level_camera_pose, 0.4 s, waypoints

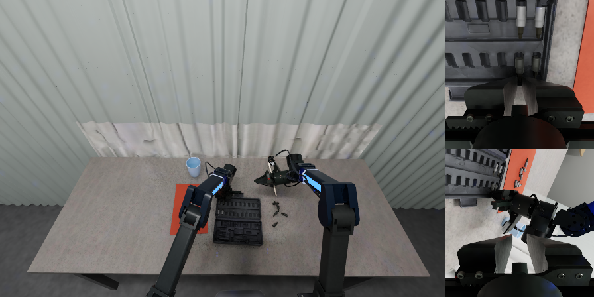R 159 803 517, -88 46 14, -48 -82 -31, 21. L 8 986 535, 1 99 12, -100 0 7, 6. Camera 1016, 0 74 67, 100 0 0
R540701379412546514452418469021 L502746384501599512400500507006

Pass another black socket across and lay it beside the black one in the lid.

R540701379413547514451419469022 L502746384501599512400500507021
